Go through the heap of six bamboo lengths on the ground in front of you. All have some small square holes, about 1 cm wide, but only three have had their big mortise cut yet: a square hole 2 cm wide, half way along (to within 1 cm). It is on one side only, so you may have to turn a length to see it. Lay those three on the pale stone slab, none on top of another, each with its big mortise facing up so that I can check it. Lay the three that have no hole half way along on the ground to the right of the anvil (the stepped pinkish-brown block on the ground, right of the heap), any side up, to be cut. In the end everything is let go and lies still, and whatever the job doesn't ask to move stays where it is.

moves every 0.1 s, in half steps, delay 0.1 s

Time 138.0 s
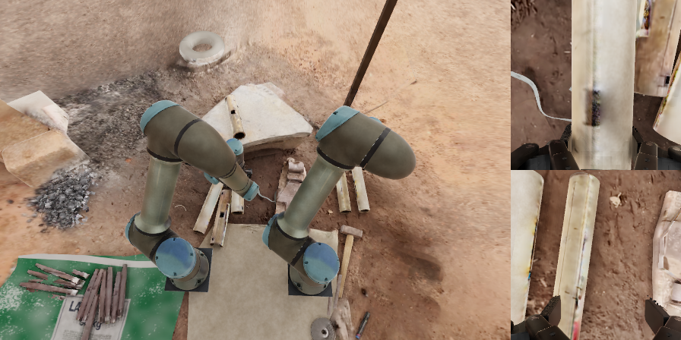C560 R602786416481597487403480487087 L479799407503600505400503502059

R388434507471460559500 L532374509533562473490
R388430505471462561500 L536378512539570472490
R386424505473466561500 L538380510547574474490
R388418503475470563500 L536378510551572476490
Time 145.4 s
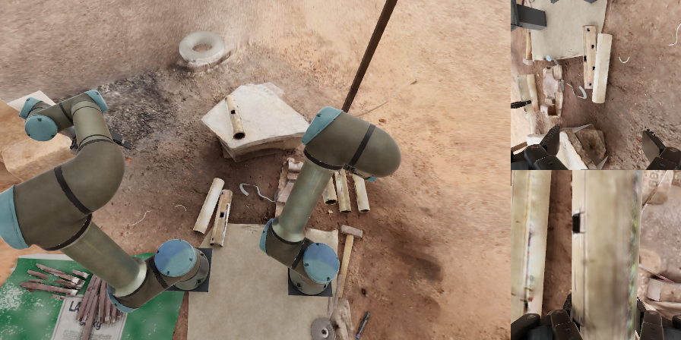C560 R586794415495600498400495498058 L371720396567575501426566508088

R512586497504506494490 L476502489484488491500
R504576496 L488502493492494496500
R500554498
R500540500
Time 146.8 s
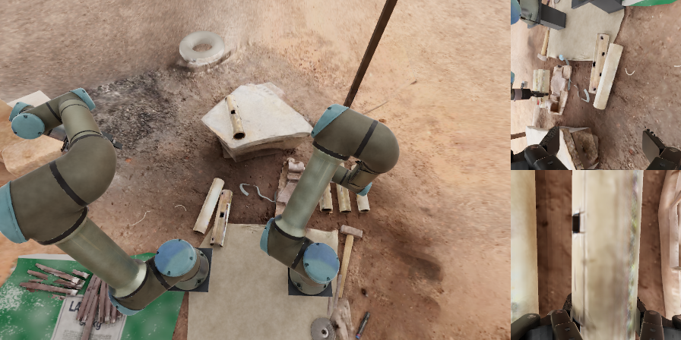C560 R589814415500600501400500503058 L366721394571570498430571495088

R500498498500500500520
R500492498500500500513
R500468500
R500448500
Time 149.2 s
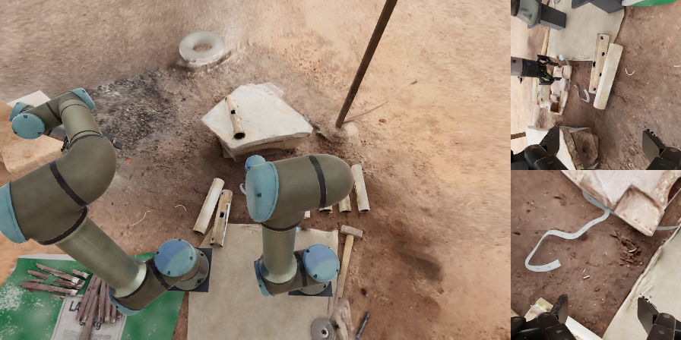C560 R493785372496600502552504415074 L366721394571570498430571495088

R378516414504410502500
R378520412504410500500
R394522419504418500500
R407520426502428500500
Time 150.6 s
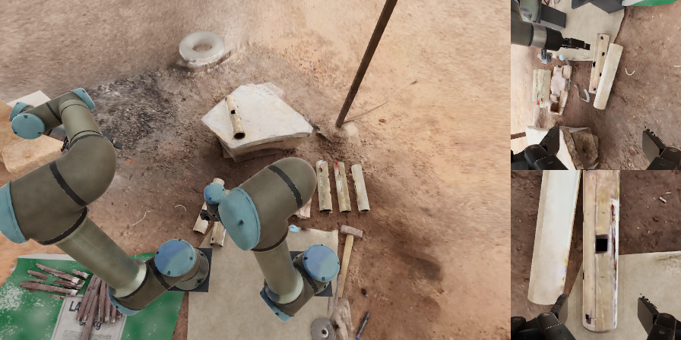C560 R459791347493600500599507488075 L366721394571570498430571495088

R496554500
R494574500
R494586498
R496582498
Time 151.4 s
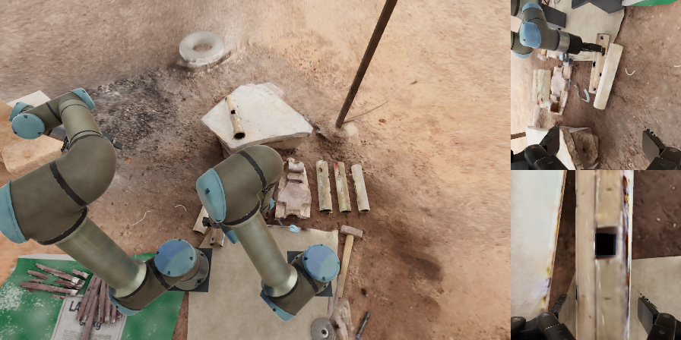C560 R457813346493600500599507488075 L366721394571570498430571495088

R498528500
R498518500
R500506500500500500460
R500500500500500500460
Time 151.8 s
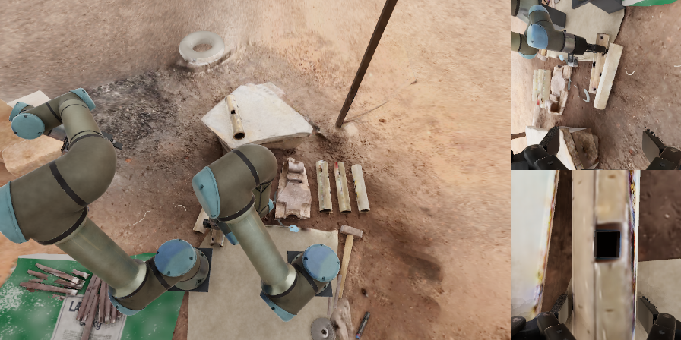C560 R457818346493600500599507488074 L366721394571570498430571495088

R500496500500500500460
R500496500500500500460
R500498502500500500460
R500498500500500500460
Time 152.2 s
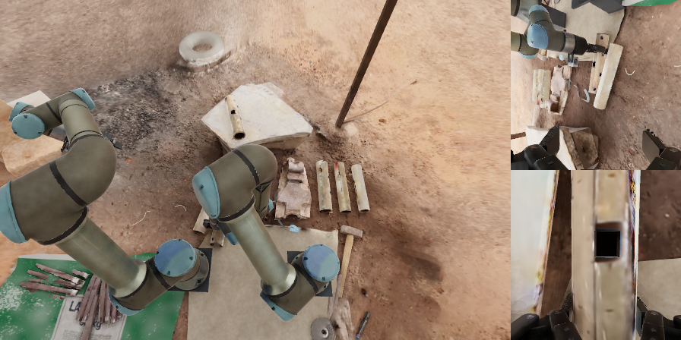C560 R457818346493600499599506488059 L366721394571570498430571495088

hold
R500492500
R500488500
R500462500
R498440500
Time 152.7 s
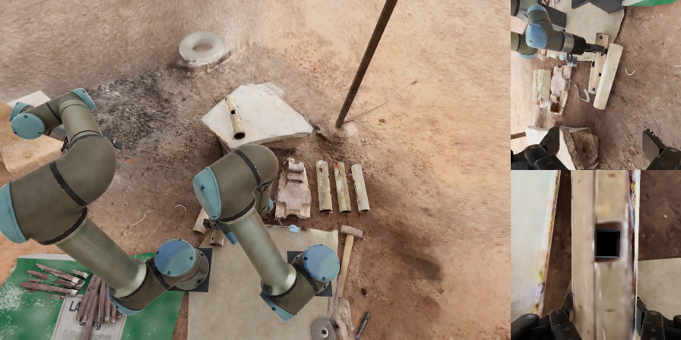C560 R457816346494600499599506488059 L366721394571570498430571495088

R508408510 L504502500
R515392519 L508506500498502502500
R540382544502496500490 L530526503492508508500
R555384559502494498490 L552542506487514513500
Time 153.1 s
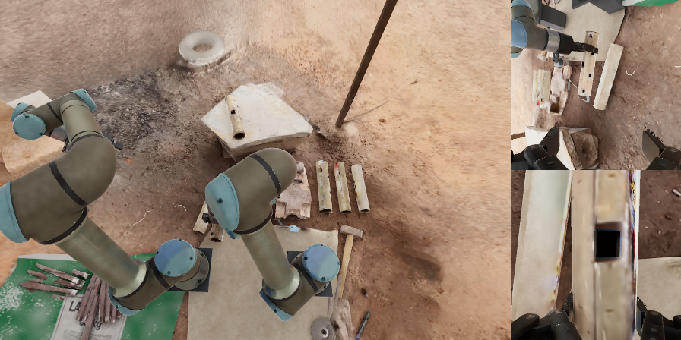C560 R459800349494600500599506488059 L367722394571571497429570494088

R578396582502492498490 L584570508481520521500
R586404592502492498490 L602584507479524527500
R593414604502492498490 L618598505476526535500
R591414608502490498490 L622600504480526539500
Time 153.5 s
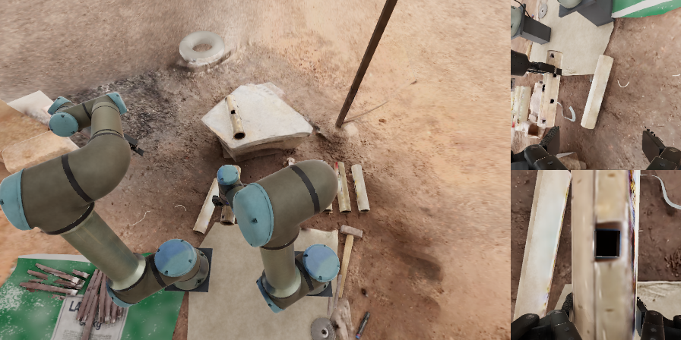C560 R473781363495600500600505493059 L382736395559578479420559496088

R591420612502490498490 L624602500486524541500
R589424614502490498490 L624600498490524544500
R589430618500490498490 L622600496496522544500
R586434622500490498490 L622600494500522544500
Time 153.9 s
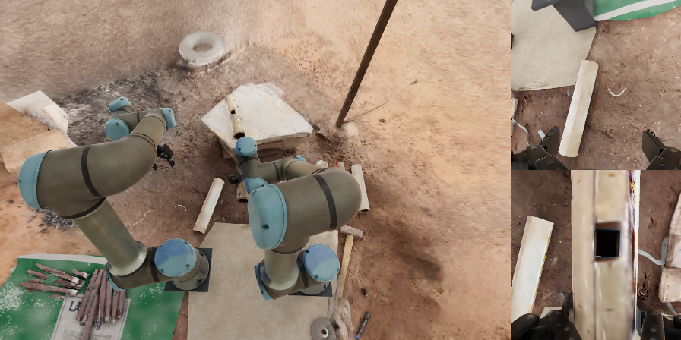C560 R490766384496600501600504499059 L405755395532588464407536505088

R582438630500490498490 L623600490508520542500
R580442632502490498490 L625598490514518545500
R576448636500488498490 L625596488522516541500
R572452637500488498490 L625596488526516539500
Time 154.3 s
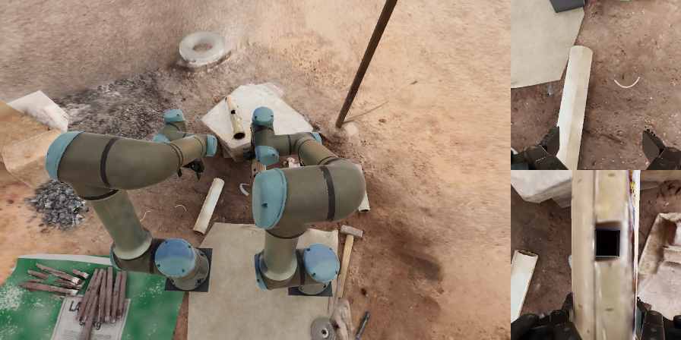C560 R505755408497600501600503506059 L428774393502594467402508518088

R566460643500488496490 L607582487527514531500
R563464647500490496490 L591568488525512525500
R557474651500490498490 L558542491517508515500
R555480653498490498490 L538528494512506509500
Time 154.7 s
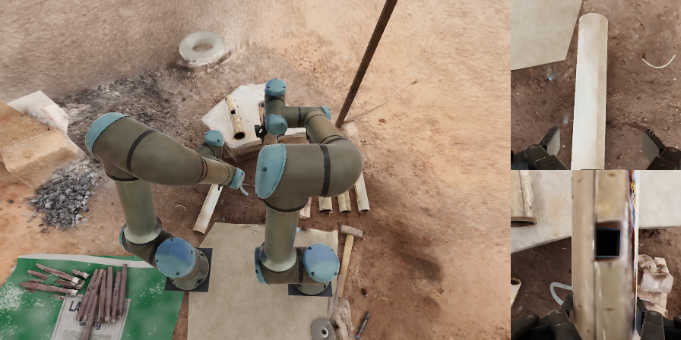C560 R517747434499600501599501513059 L447788390481597483404486526088

R549492654498488498490 L514510499
R545498656498488498490 L506504500
R538522638500490498490
R532538622500492498490
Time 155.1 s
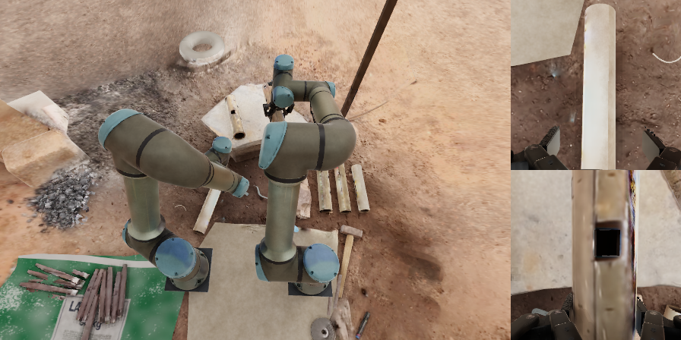C560 R526745463500600501598500520059 L450790390479597487405483527088

R522568581
R515582557
R507588522
R504580510
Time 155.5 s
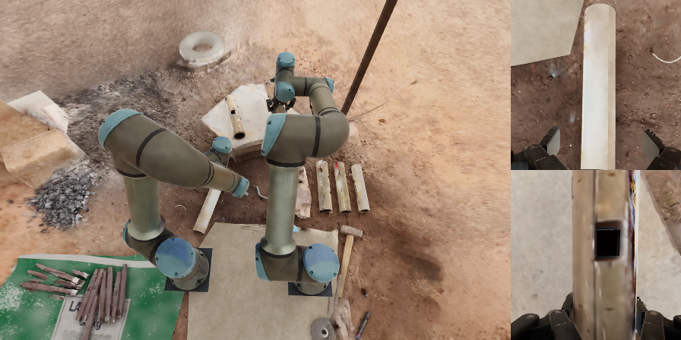C560 R529757477501600501597499523059 L450790390478597487405482527088

R500560500
R500546498
R500524500
R500518498
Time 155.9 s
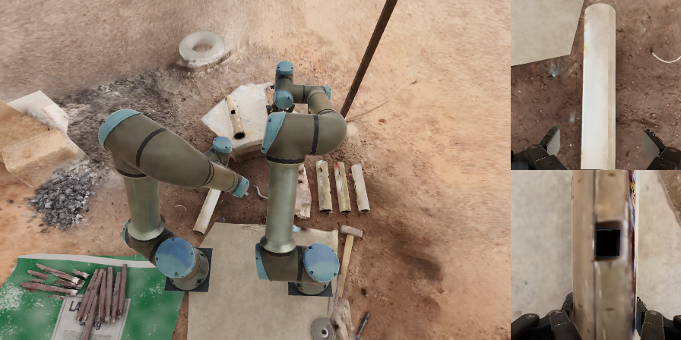C560 R529767478501600501597499523059 L450790390478597487405482527088

R500508500
R500506500
hold
hold
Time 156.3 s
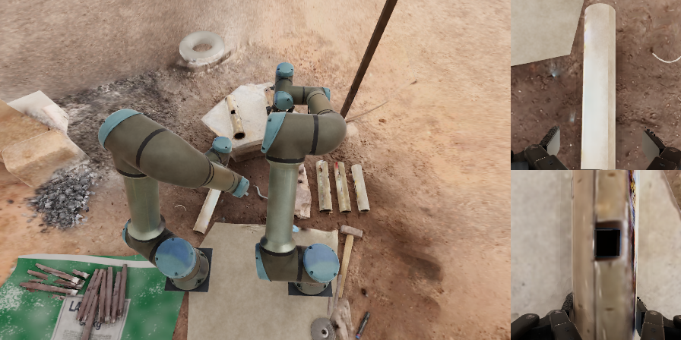C560 R529768478501600501597499523059 L450790390478597487405482527088

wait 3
R500502500
R500504500
R500506500
R500504500
R500506498
R500506498
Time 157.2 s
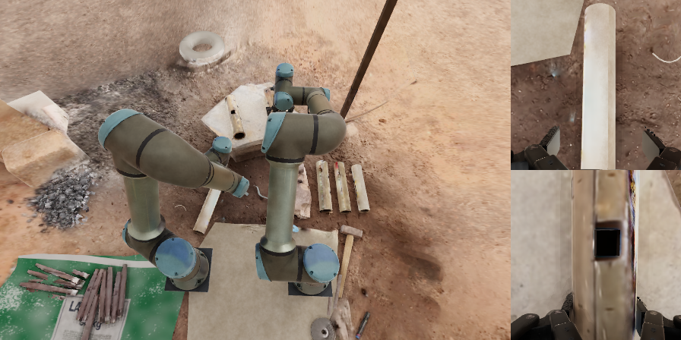C560 R529769478501600501597499523059 L450790390478597487405482527088

R500508498
R500506500
R500506500
R500506498
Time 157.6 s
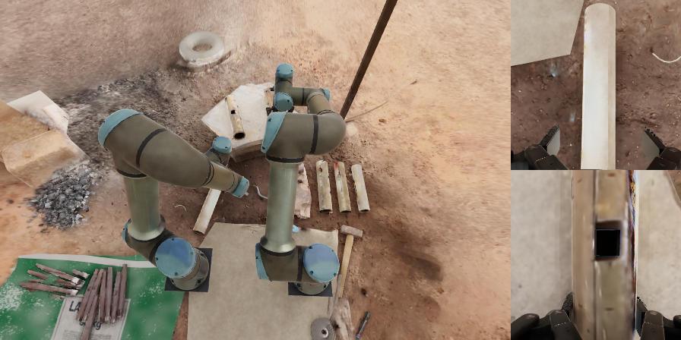C560 R529770478501600501597499523059 L450790390478597487405482527088

R500506500
R500506498
R500500500
hold
hold
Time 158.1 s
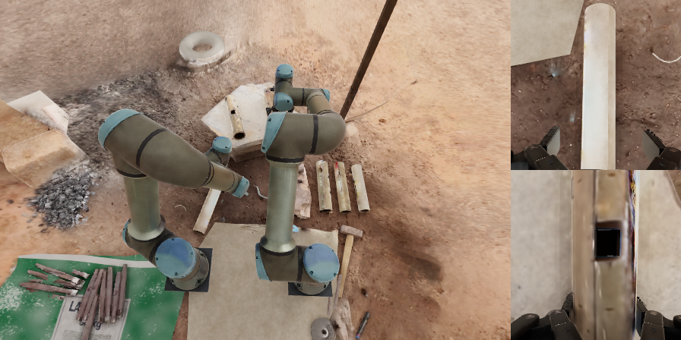C560 R529770478501600501597499523059 L450790390478597487405482527088

hold
hold
R500500500500500500520 L498512498
R500500500500500500520 L494524498
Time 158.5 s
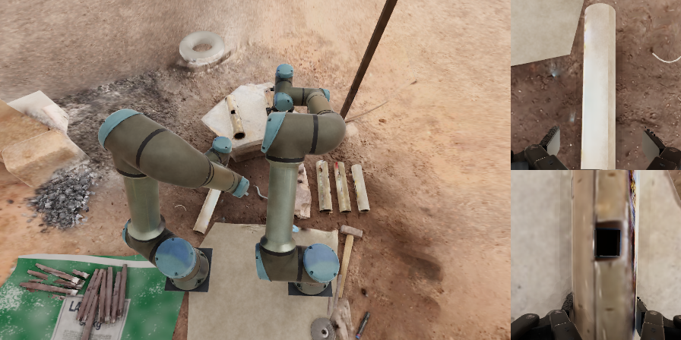C560 R529770478501600501597499523059 L450790390479597487405483527088

R500500500500500500520 L488554491
R500498500500500500513 L482574489
R500480500 L479584485
R500462500 L479580487
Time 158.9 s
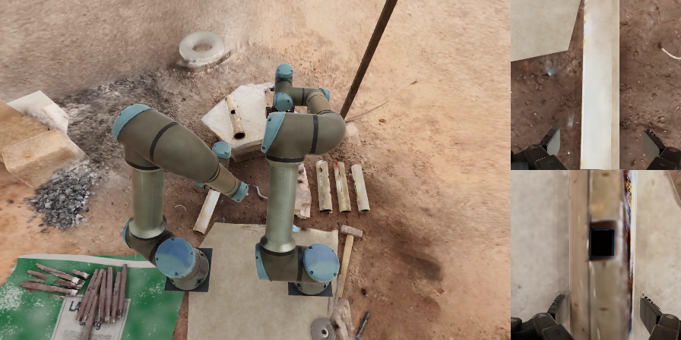C560 R529770478501600501597499523079 L449800389479597488405483527088

R500434502 L481568487
R500422502 L484558489
R500432502 L486546491
R500452500 L488540491
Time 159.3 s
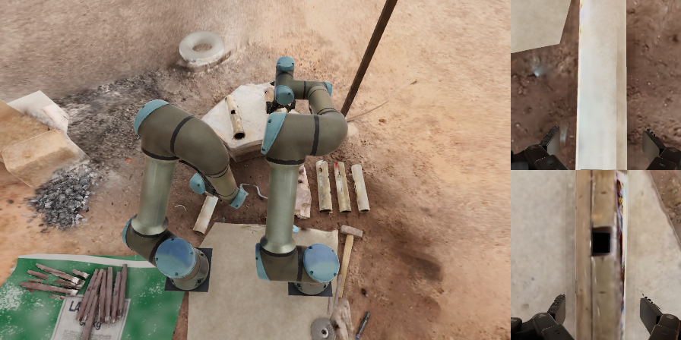C560 R530760478501600500597499523079 L446812387479597488405483527088

R500476500502500500508 L490528494
R500486500502500500508 L494520494
R500496502502500500508 L496508496498500500460
L498502498498500500460
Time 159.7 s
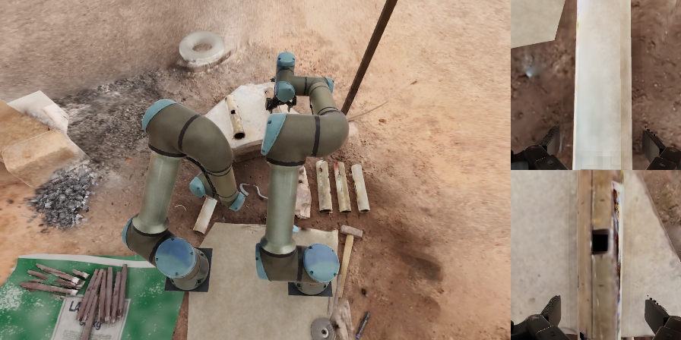C560 R530756478501600501597499523087 L445817386479597487405483527087

L498498500498500500460
L500498500500498500460
L500500500500498500460
L500500498500500500460
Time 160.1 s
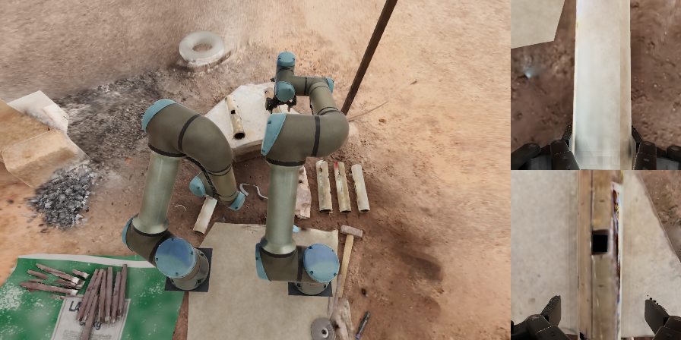C560 R530755478501600501597499523087 L444816386478597487405483527057

L500500498500500500460
hold
hold
hold
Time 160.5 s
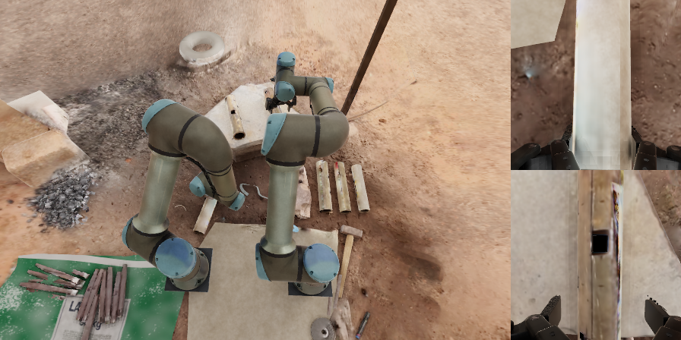C560 R529755478501600501597499523087 L444816386478597487405482526057

hold
R500486498 L500494500
R500474496498502500500 L500486502
R495470474486510505500 L502460502
R492474454476518509500 L502438504
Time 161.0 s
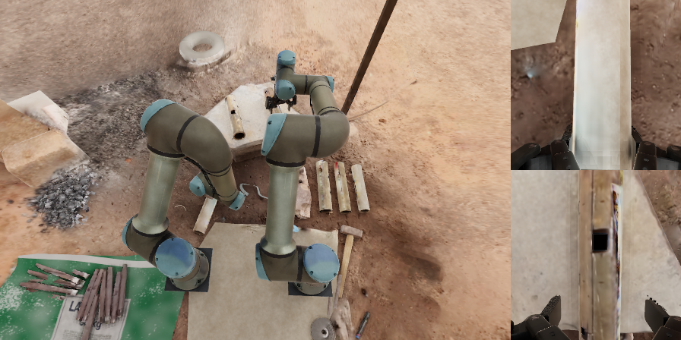C560 R529753477500600500598500522087 L445815386478597487405483526057

R486490415455532512500 L517416515504510492490
R481502391443542513500 L531408527509518484490
R474510371429552513500 L560406549519538473490
R470510364425554511500 L579410566526548465490
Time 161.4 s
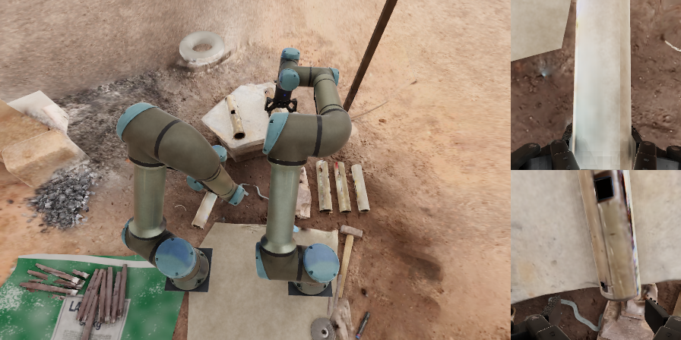C560 R526751461490595472599511499087 L449800390484598492407488533057

R468494368424554505500 L597410579536564462490
R468482374422552500500 L602406581540568462490
R467464388422550496500 L603396575550572466490
R467454398420548494500 L599388569552572468490
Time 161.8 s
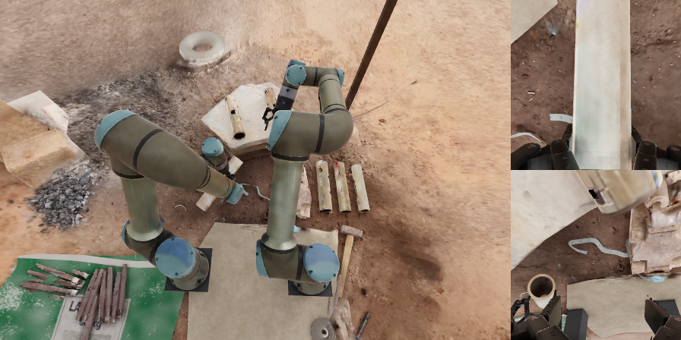C560 R520749437471572437592503462087 L466783404510598516425496566057

R468438414418546488500 L592374556557570475490
R469432427417544486500 L586366550559568479490
R471422445415538484500 L576356536565564485490
R472416457415536484500 L571352527569562487490
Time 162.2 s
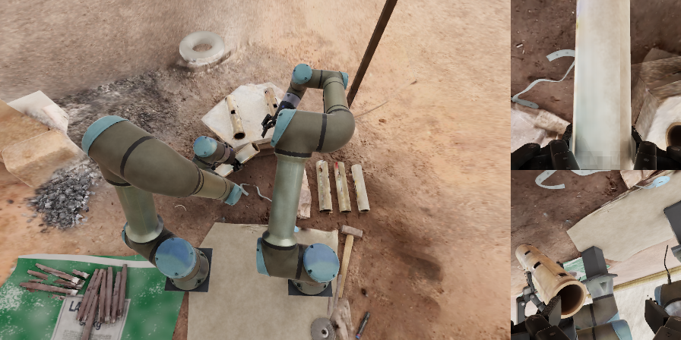C560 R514737421453535419577471443087 L483759414538584540459477588057

R475412477413530482500 L562346511572558491490
R478410489413528480500 L556344503576556493490
R482414509411524480500 L545342488578550498490
R485416519411520480500 L539342482580546498490
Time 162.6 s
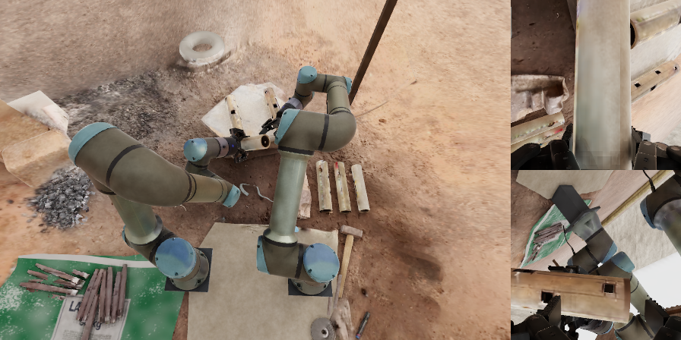C560 R510720416439496421561434456087 L494731416560558555489438578057

R490424538409516480500 L530342467584542500490
R492428548409512480500 L524344457586538502490
R497444558417508482500 L512362451580530504490
R501456558425504487500 L506380452570522503490
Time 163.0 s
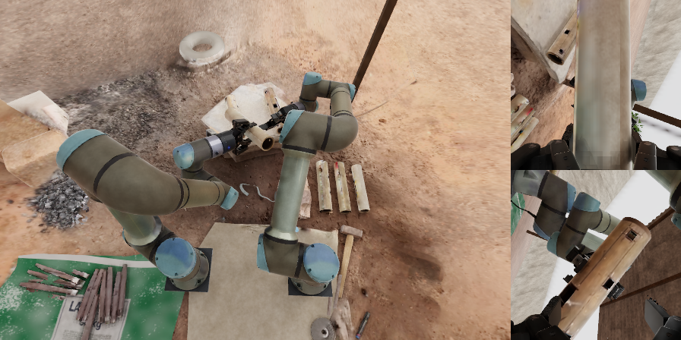C560 R507706423429464440548412497087 L500702410576526560505407536057

R504474544446502492500 L502420464548514502490
R503484532462502494500 L501446474532508501490
R501496516484500497500 L501478488514504501490
R502500508492500500500 L498490496506502500490
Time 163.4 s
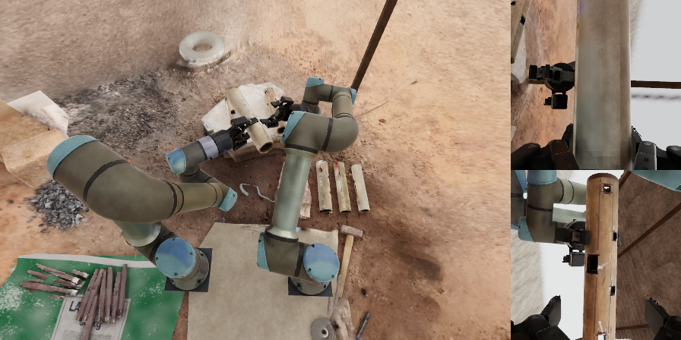C560 R508700431426451455543413524087 L500687404581510558508400506057

hold
hold
hold
hold
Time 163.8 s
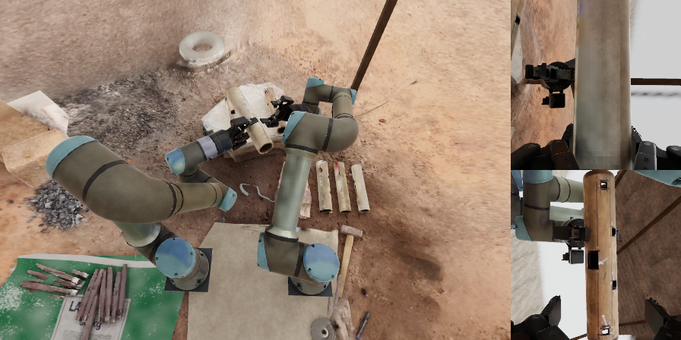C560 R508700431425450456543413526087 L500687404581509558508400505057

R496498498 L500498504502498494490
R492494496500502498500 L500494504506498490490
R480484489502504494500 L498488508513496475490
R471474485502506492500 L496482510518494465490
R463468480502506490500 L487482511522494449490
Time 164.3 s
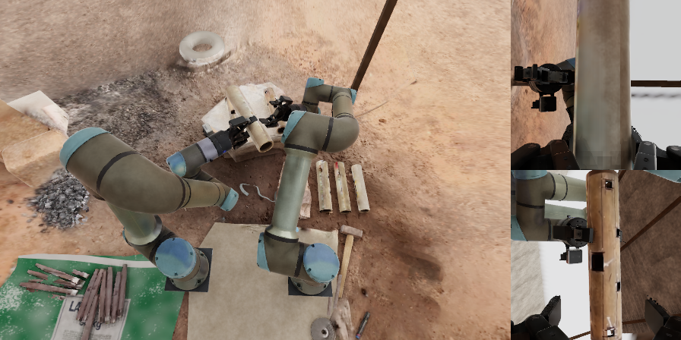C560 R506699430424451457542413525087 L500685405580497560497400499057

R459468480502508490500 L482480507525496443490
R455466478502508490500 L476490499525502443490
R453466476502508492500 L474498491522504449490
R449468474502504494500 L480504491516504467490
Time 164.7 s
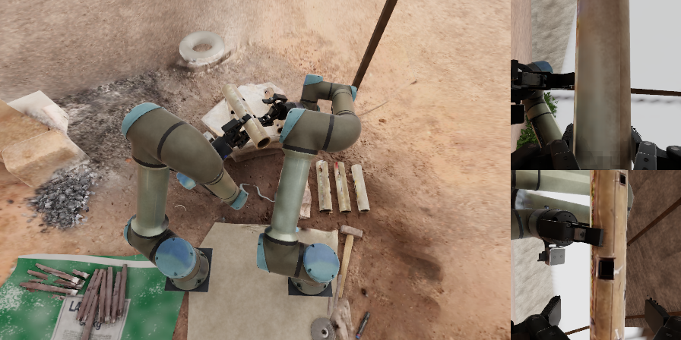C560 R498693426419456460538410522087 L496681405572461557463408484057

R445468473 L488504495509502478490
R441470473 L496502498502500492490
R439468471
R445472473
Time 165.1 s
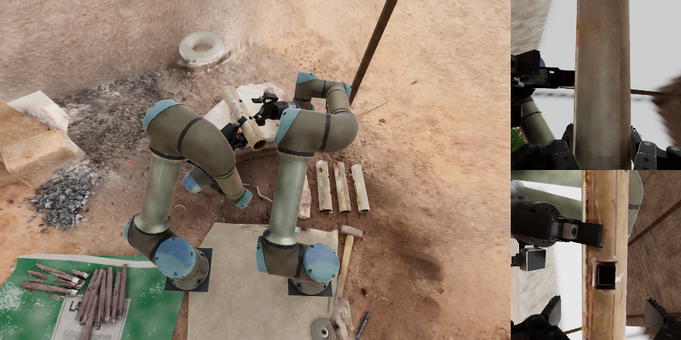C560 R488687422418458461536409521087 L494682404567449554452415479057

R449472476
R465480482
R475486487
R488494495500500500460
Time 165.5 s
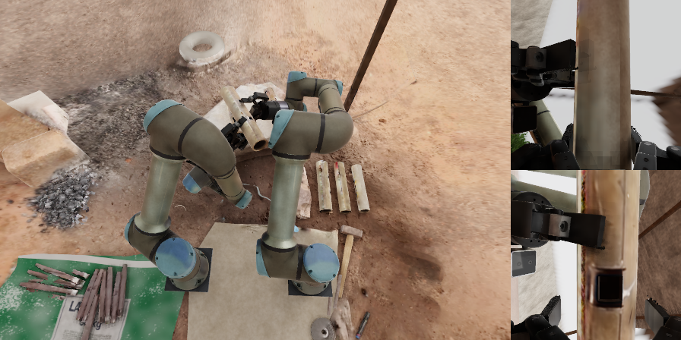C560 R480683418418458461536409521087 L494682404567449554452415479057

R494496498500500500460
R498498500500500500460
R500498500500500498460
R500498500502500498460
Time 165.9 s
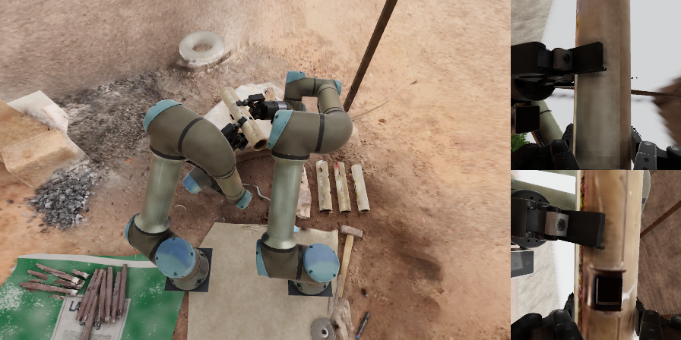C560 R479683417418458461536409521056 L494682404567449554452415479057

R500498500502502500460
R500500500502502500460
hold
hold
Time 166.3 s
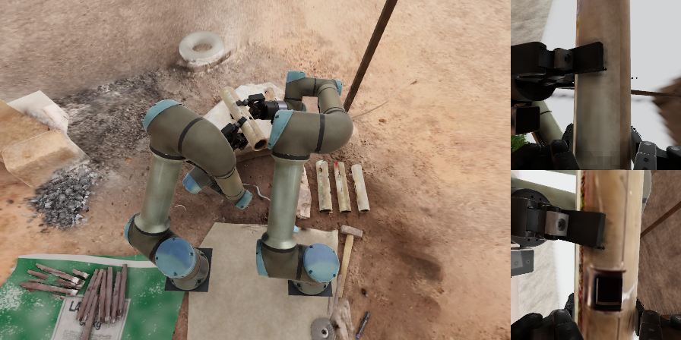C560 R479683417418458461536409520055 L494682404567449554452415479057

hold
hold
R500500500498498500490 L500500500500500500531
L500500500500500500531
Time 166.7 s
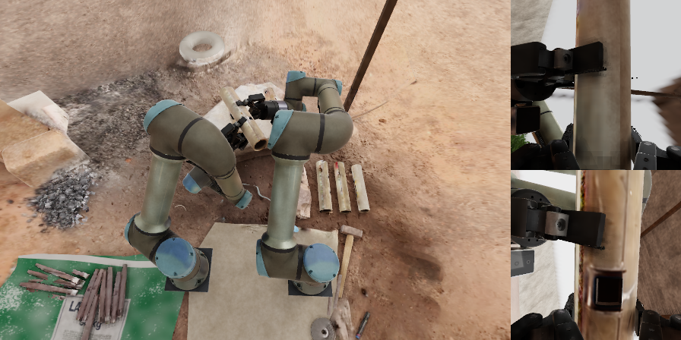C560 R479683417418459461536409521055 L494682404567449554452415479057

L496502496500500500531
L492506494500500500523
R502502498500496498490 L479518483500500500511
R506502496502494498490 L467530474
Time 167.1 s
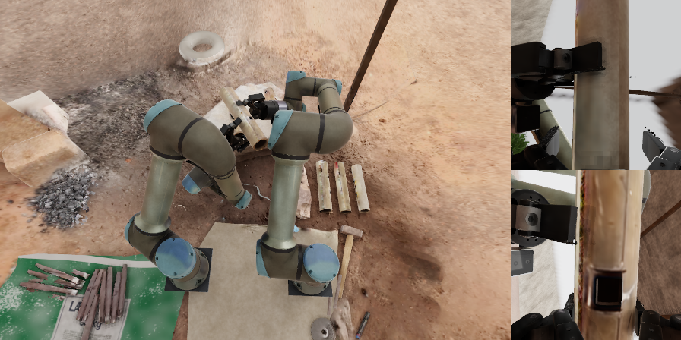C560 R479683417418459461536409521055 L493682403567449554452415479088

R513504487508482492490 L458536466
R515506477513470487490 L456534466
R521528471521454471490 L467526474
R523544469530446461490 L479518483
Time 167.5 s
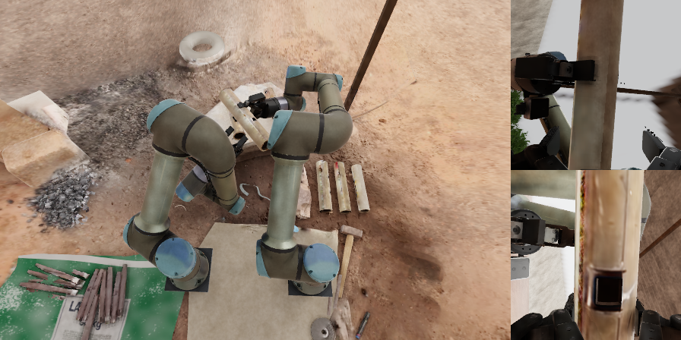C560 R481684414422466448527406520055 L486688397567449554452415479088

R528578491537446446490 L492512500498500502500
R530598511539450438490 L497510512496498502500
R532620546539462430490 L502520544486496505500
R533626566541470430490 L503528568478496507500
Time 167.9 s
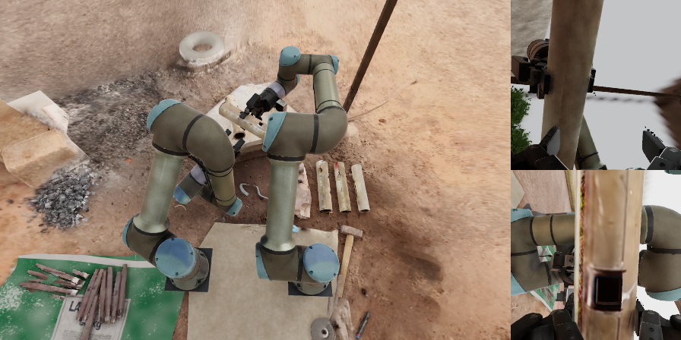C560 R487699414439506421489401501055 L485690398567450555453414480088

R532624594543484430490 L495546606463494510500
R529618607545492432490 L490556626457492510500
R524604625547504436490 L476566641450488510500
R522594631547508440490 L468568641448488508500
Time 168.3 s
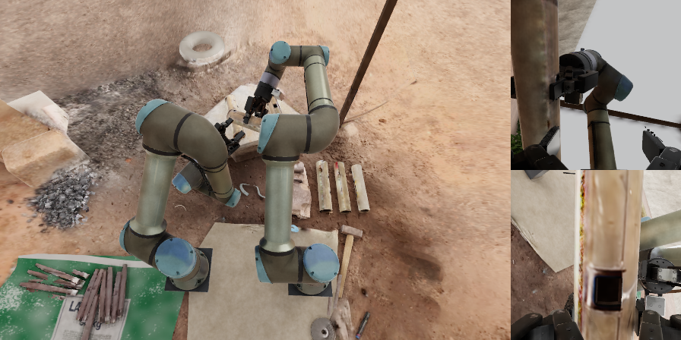C560 R492721431461552424448419472055 L484699417567469568459409499088

R519580643549516446490 L452572634446488506500
R517572645548520448490 L444576630444486503500
R513562653552528454490 L426578621442484501500
R509558653552532458490 L419578614442482499500
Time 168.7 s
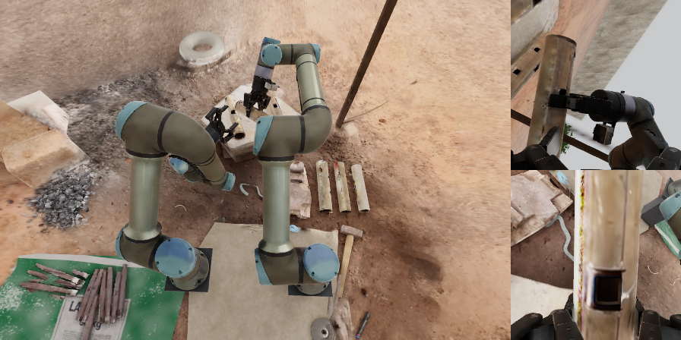C560 R496736457478583449422454458055 L475713442561498579461413528088

R507552654554536466490 L403578602440480495500
R505550650552536468490 L396578593440478493500
R502558626545532478490 L380576577438476491500
R499568600537528484490 L375576566436474489500
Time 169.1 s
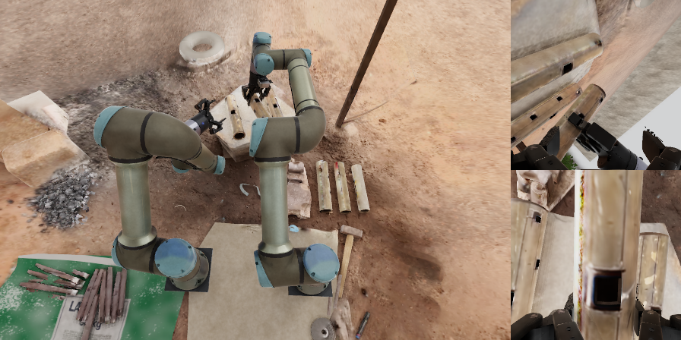C560 R497746485491598484406486467055 L457728461551529581453430554088

R499582556522518493490 L364570544435472485500
R499588530512510495490 L358566532435470483500
R500580508 L352560507435466481500
R500568504 L350554493433464479500
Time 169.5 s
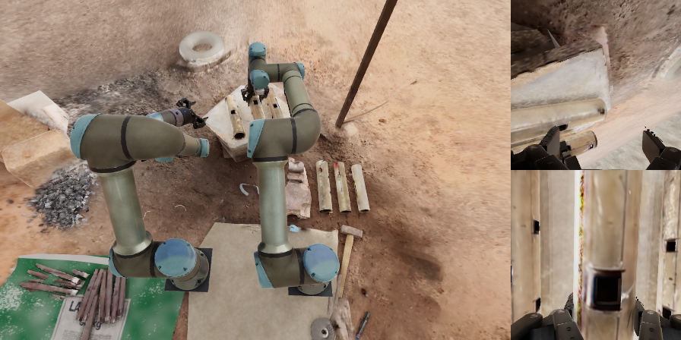C560 R497760496496600499403495476055 L432742469541557571437462567088

R500546500 L351542465433462477500
R500534498 L352532451433460475500
R500516498 L361518428433458473500
R500512498 L366508416435456471500
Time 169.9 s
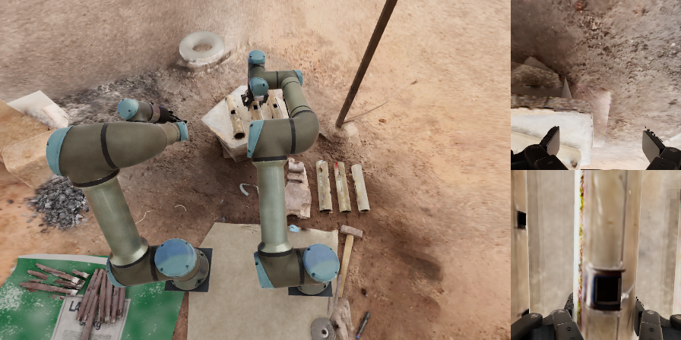C560 R497768496496600499403496477055 L405750462536579550418501557088

R500504500 L381492396437456469500
L387484389437456469500
L406466378439456467500
L414458374441456469500
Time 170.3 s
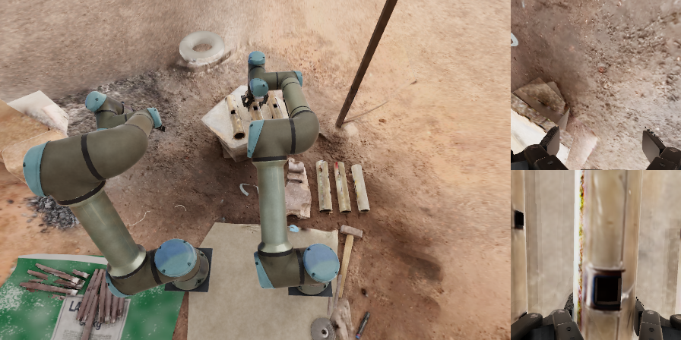C560 R497769496496600499403496477055 L384749443542587526410536525088

L430442369445458469500
L438436367445458469500
L454424366447460468500
L464418368449460468500
